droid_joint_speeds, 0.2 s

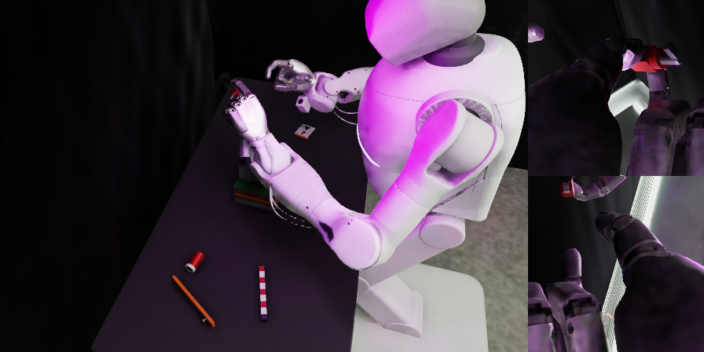R joints 9 -40 61 110 -87 -39 21, 432 -109 314, 52 85 9, -75 50 -42, 28, tips -49 -75 200, -46 -110 199, -28 -77 98, -6 -78 91, 12 -85 82. L joints 37 -27 46 92 -132 -44 5, 510 -12 340, 61 -79 -5, 44 29 85, 12, tips -43 87 192, -43 107 193, -26 79 99, -6 81 93, 13 87 83. Camera 227 890 994, 16 -67 -72, -97 -22 0

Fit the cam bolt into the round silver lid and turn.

[-0.01, -0.02, 0.05, 0.07, 0.24, 0.04, 0.00, 0.68, 0.000, 0.000, 0.000, 0.000, 0.000, 0.000, 0.000, 0.000, 0.000, 0.000, 0.000, 0.000, 0.000, 0.000, 0.000, 0.00, 0.00, 0.00, 0.00, 0.00, 0.00, 0.00, 1.00, 0.000, 0.000, 0.000, 0.000, 0.000, 0.000, 0.000, 0.000, 0.000, 0.000, 0.000, 0.000, 0.000, 0.000, 0.000]
